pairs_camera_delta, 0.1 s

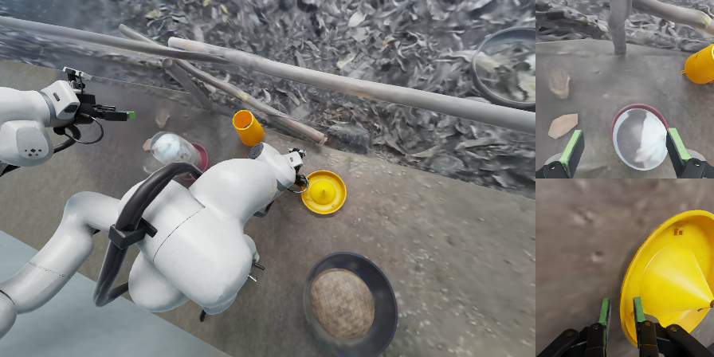R 160 27 902, 58 34 74, 72 20 -66, 29. L -503 -232 697, 35 -27 90, 92 30 -26, 90. Camera 929, -19 -21 -96

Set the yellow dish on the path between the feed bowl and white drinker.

R: position x=+0 y=+1 z=+3 rotation rx=+0.5 ry=-0.9 rz=+0.0 grip=-1
